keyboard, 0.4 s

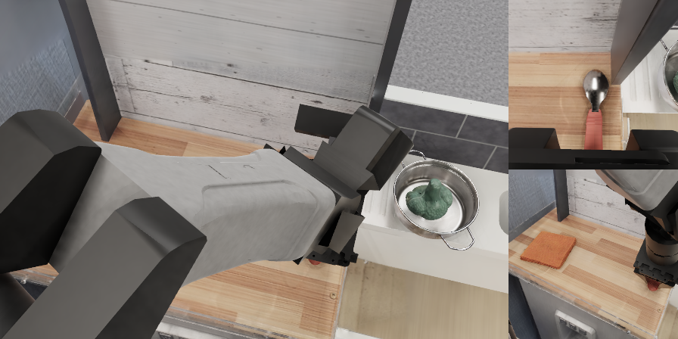R 72 589 297, 13 85 51, 97 1 -26, 20. Camera 603, 0 82 57, 100 0 0

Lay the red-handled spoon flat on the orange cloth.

> a34 r31 s44 k6 j3 x20
